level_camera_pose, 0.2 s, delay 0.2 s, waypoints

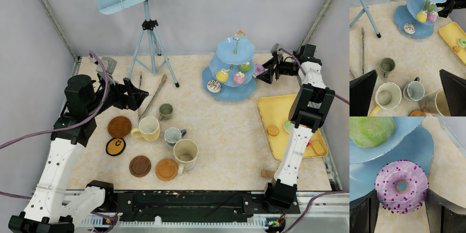R 365 871 726, -82 32 47, 48 -4 88, 59. L -148 625 452, 63 25 74, 77 -37 -53, 89. Camera 950, -3 87 49, 100 4 0
R591718431418532547548496588059 L463656363563525574577463447089

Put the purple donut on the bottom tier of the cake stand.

R584723431414529543545501589054
